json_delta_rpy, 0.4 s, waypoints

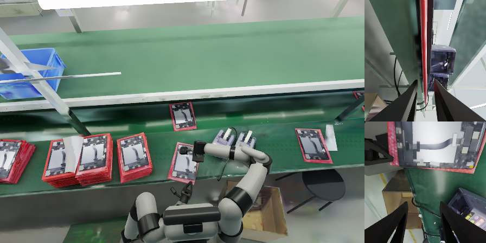R 375 -93 203, 2 0 -100, 98 -21 2, 44. L 283 -42 5, 88 -47 0, 0 0 100, 22. Camera -91 28 1303, 56 -4 -83, -9 -100 -2

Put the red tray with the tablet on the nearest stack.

{"right": {"position": {"x": -1.9, "y": -3.5, "z": 2.6}, "rotation": {"roll": 0.2, "pitch": 1.2, "yaw": -0.3}, "grip": 0.50}, "left": {"position": {"x": -0.2, "y": 0.1, "z": 0.0}, "grip": 0.24}}
